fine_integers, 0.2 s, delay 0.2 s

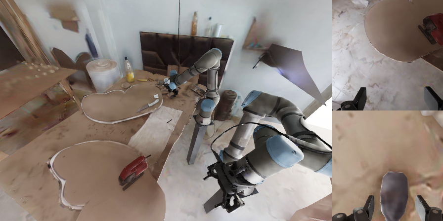R 202 -749 29, 0 -1 -100, 61 -79 0, 66. L 379 371 430, 49 0 -87, 0 -100 0, 88. Camera 580 462 1005, -17 -69 -70, -97 23 0
20245,-74867,2919,29697,10098,-83,6603,37944,37122,42975,30392,2,7931,8759

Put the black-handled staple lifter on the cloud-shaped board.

20235,-74882,1848,29722,10200,-45,2599,37945,37122,42982,30392,2,7933,8760
